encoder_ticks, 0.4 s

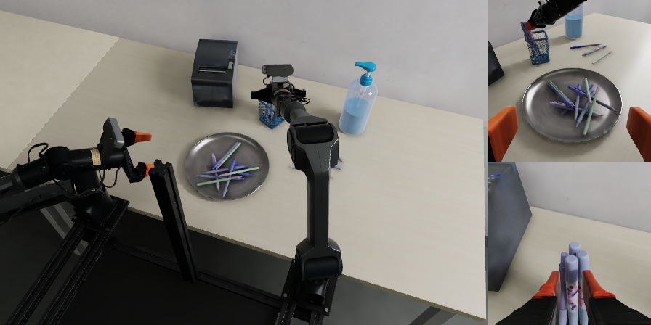R joints 18 125 -84 8 -3 -3, 529 -29 134, 78 38 -50, 42 -91 -3, 21. L joints -45 6 -6 0 23 0, 127 177 193, 68 -66 -31, -70 -71 -3, 98. Camera -398 -278 1019, 56 21 -80, 36 -93 0
2254,3469,1093,2139,2012,2016,21,1539,2113,1981,2047,2313,2049,98

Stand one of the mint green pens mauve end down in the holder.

2255,3447,1110,2148,2017,2008,19,1539,2113,1981,2047,2313,2049,100
